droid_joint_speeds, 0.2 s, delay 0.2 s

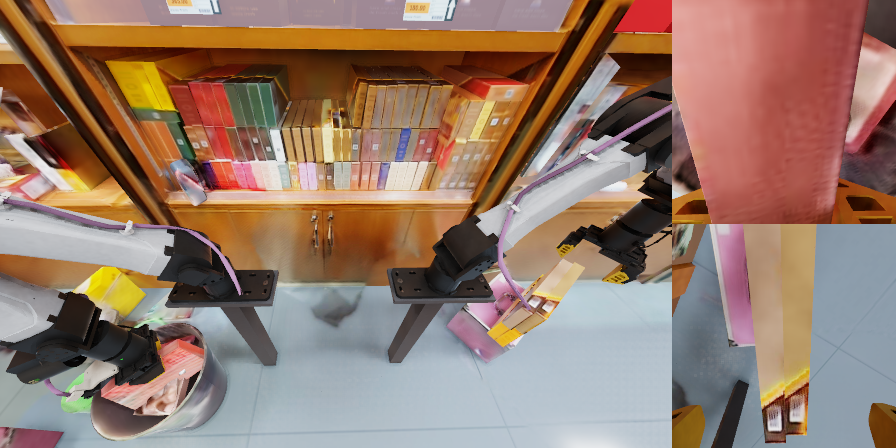R joints -81 130 90 -50 0 -24, 66 -641 478, 0 -1 -100, -84 -55 0, 79. L joints 114 136 38 4 0 -12, -86 426 316, 3 -7 -100, 81 59 -2, 35. Camera -252 5 928, 73 -3 -69, -2 -100 1

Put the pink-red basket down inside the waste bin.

[0.00, 0.00, 0.00, 0.00, 0.00, 0.00, 0.14, -0.01, 0.63, 0.31, 0.31, -0.01, -0.01, 1.00]
